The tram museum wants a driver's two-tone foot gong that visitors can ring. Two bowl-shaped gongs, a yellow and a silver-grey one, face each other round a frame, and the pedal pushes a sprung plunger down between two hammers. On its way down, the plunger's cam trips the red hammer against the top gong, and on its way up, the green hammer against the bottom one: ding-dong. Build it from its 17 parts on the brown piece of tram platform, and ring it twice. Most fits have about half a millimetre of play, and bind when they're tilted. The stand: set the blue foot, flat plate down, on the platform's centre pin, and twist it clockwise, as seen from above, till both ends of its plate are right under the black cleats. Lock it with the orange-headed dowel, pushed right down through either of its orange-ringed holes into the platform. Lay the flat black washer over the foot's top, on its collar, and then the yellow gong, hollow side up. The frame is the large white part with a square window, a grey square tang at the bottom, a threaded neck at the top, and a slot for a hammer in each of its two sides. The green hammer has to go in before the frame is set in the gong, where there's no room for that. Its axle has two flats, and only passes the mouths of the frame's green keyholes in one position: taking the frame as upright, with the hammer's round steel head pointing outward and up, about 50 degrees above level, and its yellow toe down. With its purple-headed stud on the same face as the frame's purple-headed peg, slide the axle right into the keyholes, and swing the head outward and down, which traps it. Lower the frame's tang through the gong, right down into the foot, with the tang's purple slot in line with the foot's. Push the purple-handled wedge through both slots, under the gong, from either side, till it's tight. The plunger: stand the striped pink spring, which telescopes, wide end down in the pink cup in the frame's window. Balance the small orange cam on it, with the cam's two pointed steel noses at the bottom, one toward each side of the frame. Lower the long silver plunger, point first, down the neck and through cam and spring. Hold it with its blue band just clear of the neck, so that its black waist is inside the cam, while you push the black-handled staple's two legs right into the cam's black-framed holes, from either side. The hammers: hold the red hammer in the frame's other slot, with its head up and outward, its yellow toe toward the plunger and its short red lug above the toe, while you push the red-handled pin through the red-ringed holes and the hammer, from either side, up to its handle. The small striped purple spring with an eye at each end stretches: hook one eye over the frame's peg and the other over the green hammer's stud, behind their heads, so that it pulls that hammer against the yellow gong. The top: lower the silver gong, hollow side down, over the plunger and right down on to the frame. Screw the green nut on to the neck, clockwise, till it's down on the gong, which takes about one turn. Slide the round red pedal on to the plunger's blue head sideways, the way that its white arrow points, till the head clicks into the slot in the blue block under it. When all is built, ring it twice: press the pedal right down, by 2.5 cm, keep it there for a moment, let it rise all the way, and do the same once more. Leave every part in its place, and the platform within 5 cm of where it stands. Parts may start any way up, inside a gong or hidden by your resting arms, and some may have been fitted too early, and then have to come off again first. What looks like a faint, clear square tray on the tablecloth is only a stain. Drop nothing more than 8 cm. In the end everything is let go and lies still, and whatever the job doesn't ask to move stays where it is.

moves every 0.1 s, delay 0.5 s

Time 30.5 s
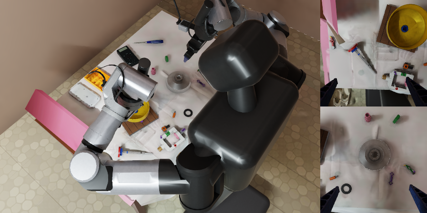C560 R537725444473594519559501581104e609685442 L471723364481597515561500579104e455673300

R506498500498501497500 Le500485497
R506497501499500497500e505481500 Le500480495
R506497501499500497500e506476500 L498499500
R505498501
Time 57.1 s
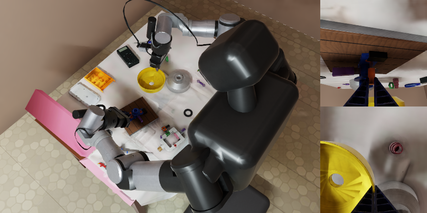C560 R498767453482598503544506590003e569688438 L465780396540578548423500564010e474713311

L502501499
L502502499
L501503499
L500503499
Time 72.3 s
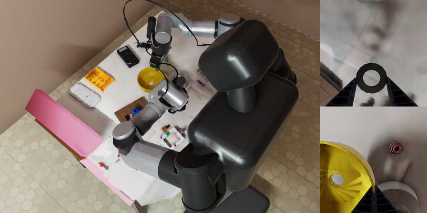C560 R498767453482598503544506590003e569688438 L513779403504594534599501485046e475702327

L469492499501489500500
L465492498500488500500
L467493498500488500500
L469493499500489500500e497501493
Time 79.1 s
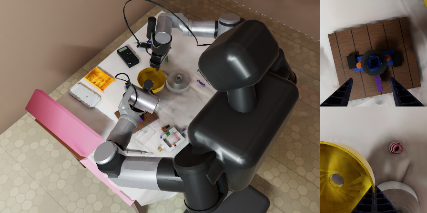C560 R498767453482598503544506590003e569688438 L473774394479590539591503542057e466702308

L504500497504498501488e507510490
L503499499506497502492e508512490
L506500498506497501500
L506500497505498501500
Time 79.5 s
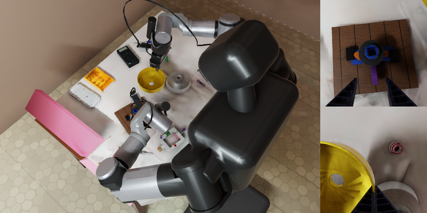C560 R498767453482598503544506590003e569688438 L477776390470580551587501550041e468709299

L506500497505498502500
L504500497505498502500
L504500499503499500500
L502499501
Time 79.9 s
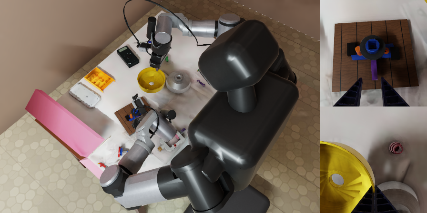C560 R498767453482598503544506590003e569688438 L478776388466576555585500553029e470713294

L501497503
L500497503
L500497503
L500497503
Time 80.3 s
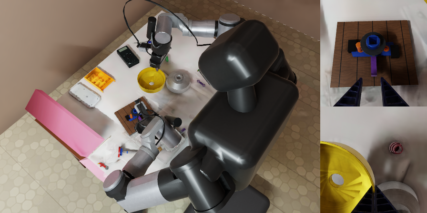C560 R498767453482598503544506590003e569688438 L479777386462573558583499555029e472715292

L500497503
L500497503
L500497502
L500498502
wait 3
L498505504
L496510506
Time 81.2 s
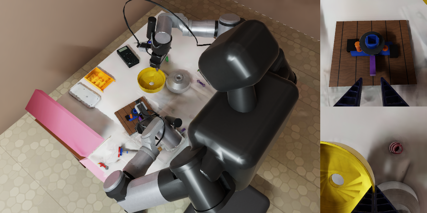C560 R498767453482598503544506590003e569688438 L479777387463572559583498555029e473716292

L496512504
L498508501
L499507500
L499508501
L499508501500499501500
L499508501
L500507499
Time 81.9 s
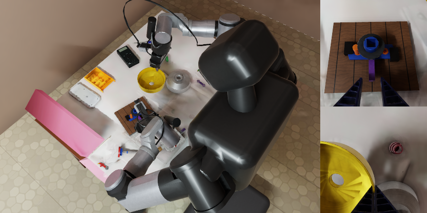C560 R498767453482598503544506590003e569688438 L478780389463572559583498555029e473717293

L499506500
L500507501
L500505500
L500503498
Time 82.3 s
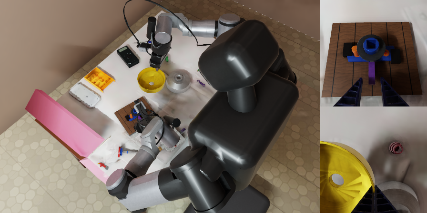C560 R498767453482598503544506590003e569688438 L478782390462571559583498556029e474717293

L500502498
L500502498500500500471
L500502498499500500471
L500502498499500500485
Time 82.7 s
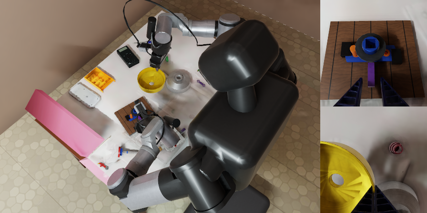C560 R498767453482598503544506590003e569688438 L477784391461571559583498556029e475718294

L500502498499500500491
L500502498499500500491
L500502498500500500491
L501502498
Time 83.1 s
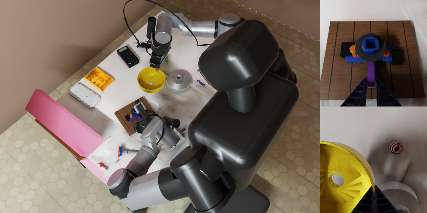C560 R498767453482598503544506590003e569688438 L477784391461571559583498556010e475718294

L501502498
L501502498
L501502498
L501502498
L501502499
L501502499
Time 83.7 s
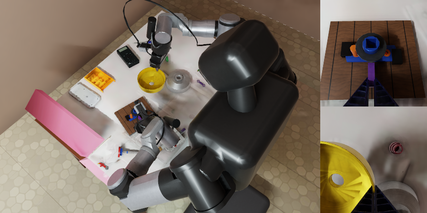C560 R498767453482598503544506590003e569688438 L477784391461571559583498556010e475718294

L500502499
L500502499
L501502499
L501502499
L500502499
L500502499
L500502498
L500502498
L502501497
L503501495
L503500494
L504500494
L504500494
L503500495
L503500495
L503500494
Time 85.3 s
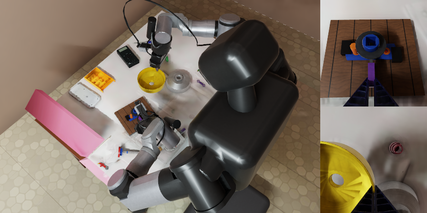C560 R498767453482598503544506590003e569688438 L478784389461571559583498556010e475718293

L503499495
L503499495
L503499495
L502499496
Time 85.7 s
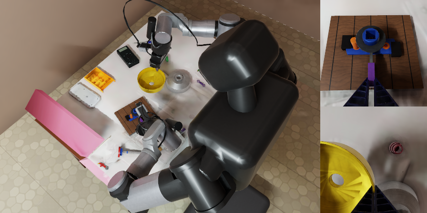C560 R498767453482598503544506590003e569688438 L479784388461571559583498556010e475719291

L502499496
L503499495
L503499495
L503498496
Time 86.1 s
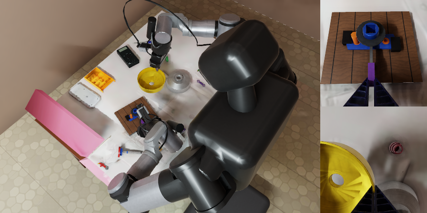C560 R498767453482598503544506590003e569688438 L481784385462571559583498556010e476719290

L503498496
L503499496
L502499495
L503499495
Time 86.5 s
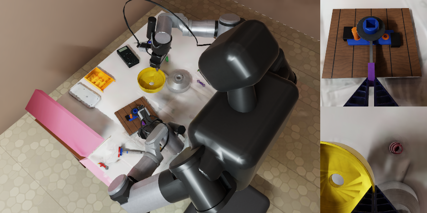C560 R498767453482598503544506590003e569688438 L482784384462571559583498556010e476719288

L503499496
L502499498
hold
hold
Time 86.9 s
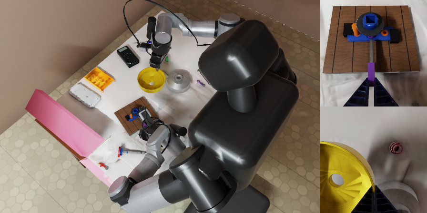C560 R498767453482598503544506590003e569688438 L483783382462571559583498556010e476719287

hold
L506499490
L513498481
L519496475502500500491
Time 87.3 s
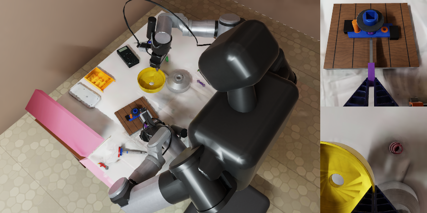C560 R498767453482598503544506590003e569688438 L484783381462571559583498556010e476719286

L518493477504500501491
L517495479504500501491
L512496487503500501491
L506505493
L501511499
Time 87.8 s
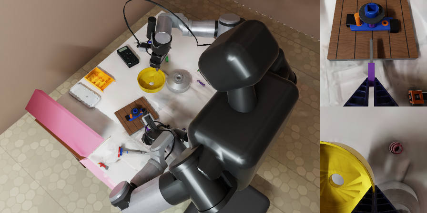C560 R498767453482598503544506590003e569688438 L488781374460569560582498556010e478720282

L500513499
L500510500e506503495
L500508500e505503495
L499507500
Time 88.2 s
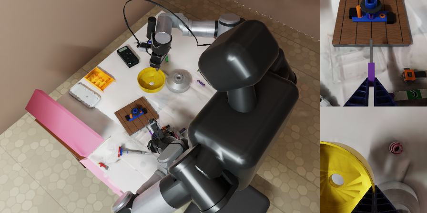C560 R498767453482598503544506590003e569688438 L492781368459566563582497556010e481721275

L499506501
L500506501
L500506501
L500505500
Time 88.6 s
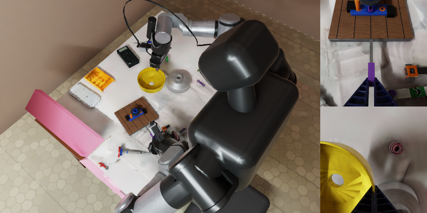C560 R498767453482598503544506590003e569688438 L493785368459566563583497556010e482722274

L500503500
hold
hold
hold
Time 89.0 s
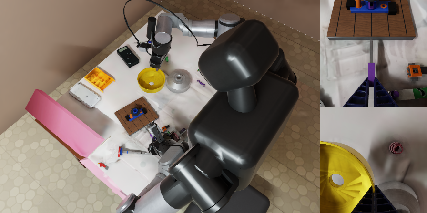C560 R498767453482598503544506590003e569688438 L492787368459566563582497556010e483723274

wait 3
L500502500
L500503500
L500504500
L500505500
L500503500
hold
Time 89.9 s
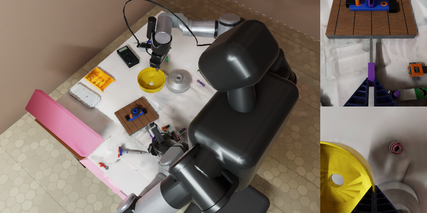C560 R498767453482598503544506590003e569688438 L492788368459566563583497556010e483723274

hold
hold
L500500500500500500514
L500500500500500500505
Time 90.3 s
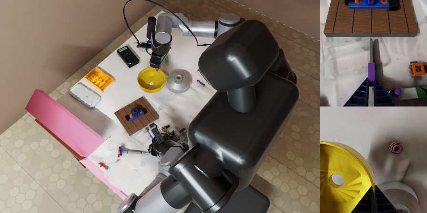C560 R498767453482598503544506590003e569688438 L492790368459566563583497556010e484723274

hold
hold
hold
hold
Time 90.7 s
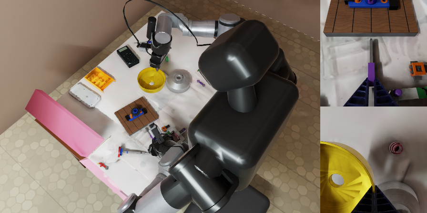C560 R498767453482598503544506590003e569688438 L492790368459566563583497556011e484723274

hold
R496499485500505500498 L501490499500499499500
R492498471500510500498 L501481499
R490499466499508500498 L500477501500499499500
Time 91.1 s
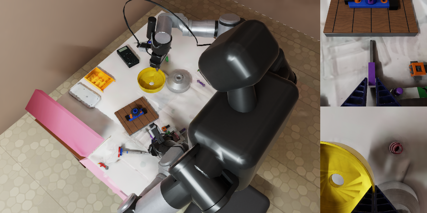C560 R498767453482598503544506590003e569688438 L492789368459566563583497556015e484723274

R491499467500509500498 L500484501500496495500
R491498467500510500498 L502489501500493491500
R490498466499508500498 L501491500499492492500
R490498468500509500498 L502491501499492492500
R490498466500510500498 L503491501499492490500
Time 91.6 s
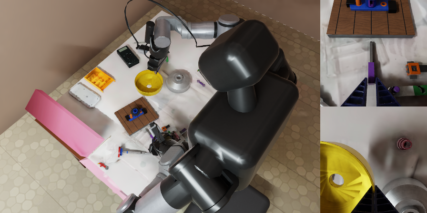C560 R495766444482598504554506584003e568689437 L493784367460568562582496558015e483723274

R491497467500509500498 L502491501500492491500
R491497469500509500498e485509487 L502491501500492492516e505505502
R490498467500509500498e484509485 L505493499499492491516
R490498466499509500498 L504493499499493491509
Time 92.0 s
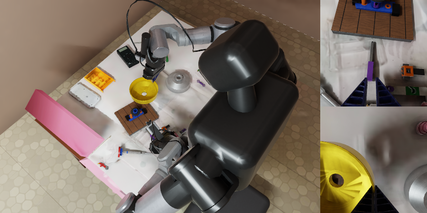C560 R491766430484598507569506572003e563692434 L495781367463575555573487567015e483723276

R492504475500507500498 L504492499499491490500
R494510481500505500498 L505490499499488488500
R498508490 L507490499499488487500
R499503497 L506490499499488487500
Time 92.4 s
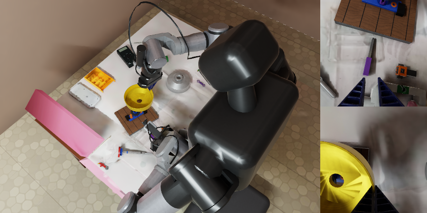C560 R488765418485598509579506561003e558694430 L497779366467580550563480575029e484724277

L506491498498488487500
L506492498498488487500
Re499494503 L506493499499488487500
Re499494503 L507493498499488487500
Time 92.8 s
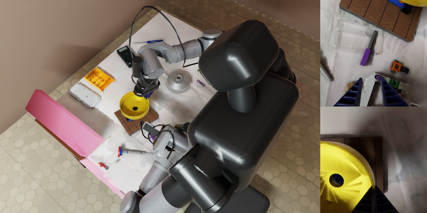C560 R485767410486599510583506555003e554696426 L499776365475587543547472584029e486726280

R500499502 L508495497498488486500e496498502
L509497497498489486500e493496501
L505499498498489488500
L507501497498488488500
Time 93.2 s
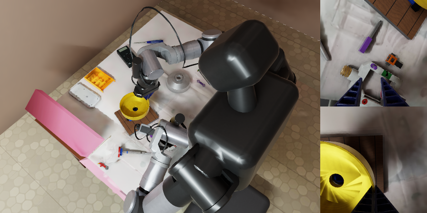C560 R485768409486599509583507555003e553696426 L503773364486592536526468591029e488728282

L508504496498488487500e497497494
L508505497498488486500e494495491
L504506497498488488500
L505507497498488487500
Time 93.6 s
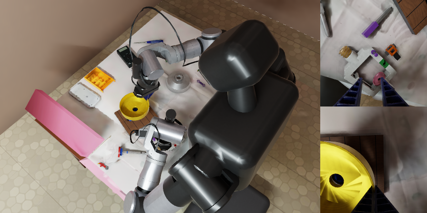C560 R485768410486599510583506555003e553695426 L507772363500595532503468595029e488728282

L506508497497488486500e501499490
L505508498497488487500e500498490
Re500495503 L504508497498489488500
Re500494503 L506507497498488486500
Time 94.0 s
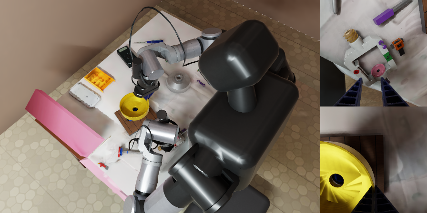C560 R485767410486599510583506555003e553695427 L511774361513594530480473594029e489728279

L505507497497488487500
L504506498498490490500
L504505499499493492500
L501503499499496496500
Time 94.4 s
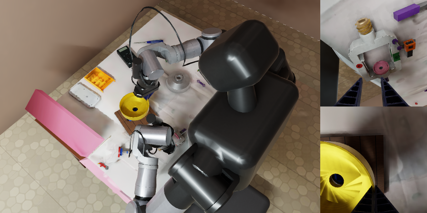C560 R485767410486599510583507555003e553694427 L515777360527591530461482590029e491728275

L501502499499496496500
L502503499499494493500
L503504499499493492500
L502504499499494494500
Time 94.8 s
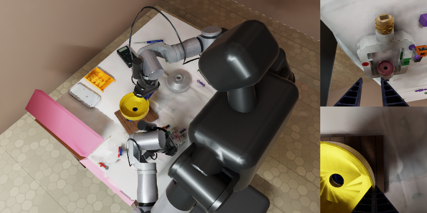C560 R485767410486598510583506555003e553693427 L518779359537587532446492584029e495729272

L501502499499497497500
hold
hold
hold
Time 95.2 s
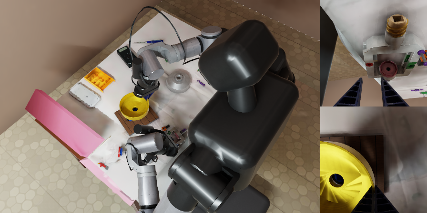C560 R485767410486599510583506555003e553693427 L519781359542584533440498580029e497730271

hold
hold
R500502500
R500504500
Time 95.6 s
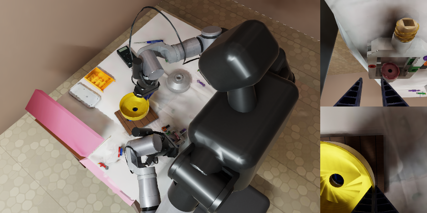C560 R485767410486599510583506555003e553693427 L519781359544583534438501578029e498730270

R500504500
R501505500
R501504499
R501504499
R501504499
R501505500
R501506500
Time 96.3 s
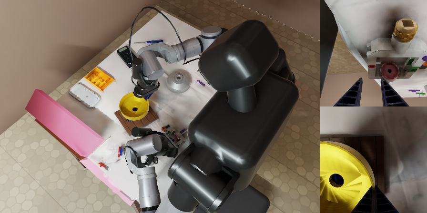C560 R485768410485598510583507555003e553693427 L519781359544583534438501578029e498730270

R501506499
R501506499
R501506499
R500504499
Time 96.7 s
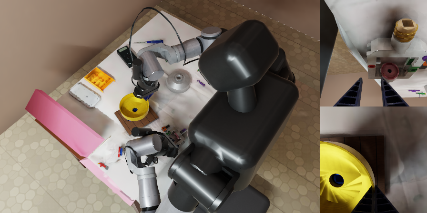C560 R485769410486598510583507555003e553694427 L519781359544583534438501578029e498730270

R500502499
R501502500
R501501500
R500501499500500501514
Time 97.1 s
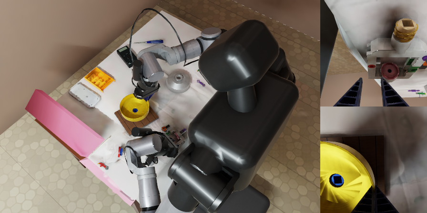C560 R485771410486598510583506555003e553695427 L519781359544583534438501578029e498730270

R500501500500500501514
R501502500500500500510
R502502500
R502502500
R502502500
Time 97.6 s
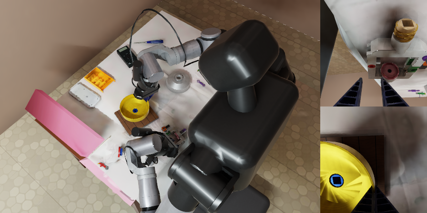C560 R485771410485598510583507555006e553695426 L519781359544583534438501578029e498730270

R502502500
R506488501 L500500500500502500500
R509473501500502500500 L500501500501503500500
R507477506497509502500
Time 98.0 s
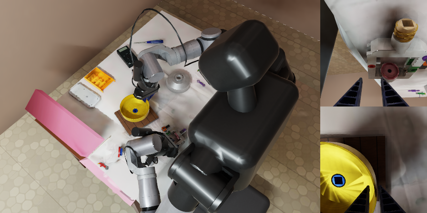C560 R485771410485598510583507555015e554694427 L519781359544583534438501578029e498730270

R507490510495515503500
R511500514494518503517
R509501511494517503517
R509501512494517503509
R509501512494517504500
R511502514494518503500
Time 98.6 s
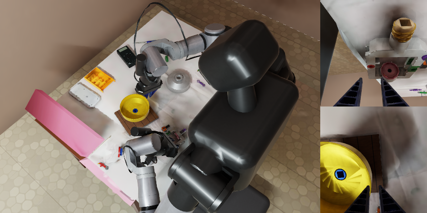C560 R489764413484598508591512540019e559693431 L519781359545583533440500580029e498730270

R510503514493518503500
R510503514494517503500
R511503514494517503500
R510502514494517504500
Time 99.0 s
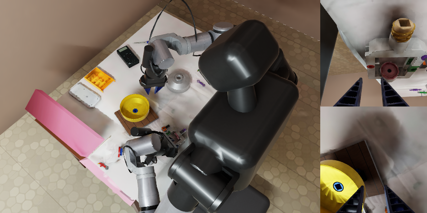C560 R493764419481598504597519514032e568695435 L519781359545583534440500580029e498730270

R511502515494518503500e524510501
R511502515494518503500e523510499
R511503515494518503500
R511503516494518503500
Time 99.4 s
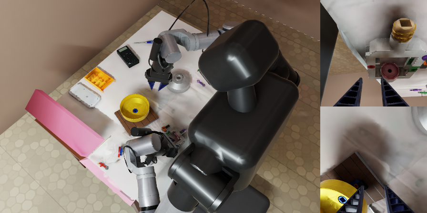C560 R496765424477597502597523490032e576697437 L519781359545583533440500580029e498730270

R511502516494517504500
R512502517494517504500
R513503518494518503500
R513503518494518503500
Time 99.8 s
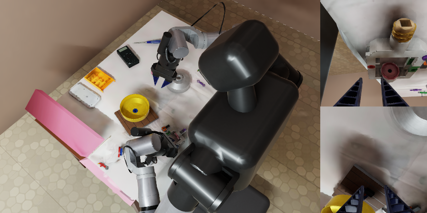C560 R501766430472596500589525462032e586700438 L519781359545583533440500580029e498730270

R513503518494518503500
R514503519494518503500
R515503519494517503500
R516504520494517503500e521507492
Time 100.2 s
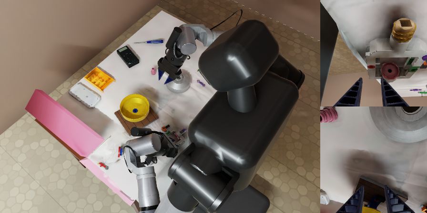C560 R506767437467594500574525438032e596701437 L519781359545583533440500580029e498730270

R516504521494518503500e520508491
R517505522494519503500
R519505523494518503500
R521505523494518503500
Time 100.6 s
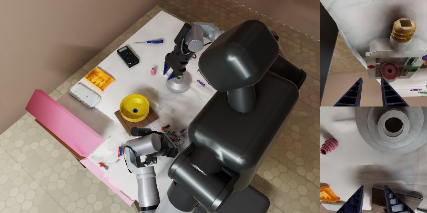C560 R512768446462593501552522417032e606702435 L519781359545583533440500580029e498730270

R522505523494518503500
R525506524494518503500
R527507525495518503500
R518505515497511501500e510505491
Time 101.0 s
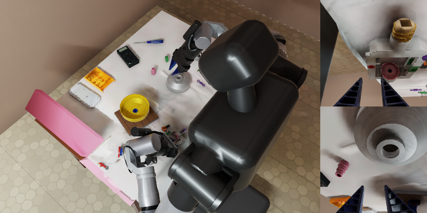C560 R519770455458591503527516405032e614703432 L519781359545583533440500580029e498730270

R519505513497510501500e510505491
R524506517495513503500
R523507514496511501500
R524506510497510501500
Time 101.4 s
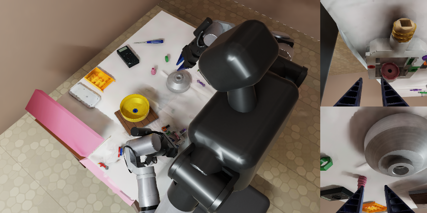C560 R527772463455589507504509400032e621703429 L519781359545583533440500580029e498730270

R529507509497511502500
R531508507497510501500
R530508504497509502500
R533508502497509502500
